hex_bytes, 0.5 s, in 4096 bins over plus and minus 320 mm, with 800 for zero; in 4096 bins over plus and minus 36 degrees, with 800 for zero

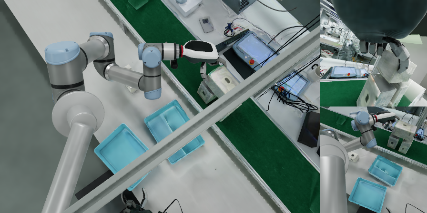R -145 1381 -103, -22 -3 97, -97 -7 -23, 96, tips 39 54 200, 47 167 207, 32 113 125, 3 132 142, -23 143 118. L 258 1085 466, 50 57 -66, 80 -1 59, 78, tips -26 70 201, -32 162 208, -19 114 125, -3 124 104, 16 127 84. Camera 1516, 0 96 27, 100 0 0

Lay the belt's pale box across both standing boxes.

8008008008008008000008008008008008008008008008008008008008008008007FF8047F87F781A7F36F3800800800800800800800800800800800800800800800
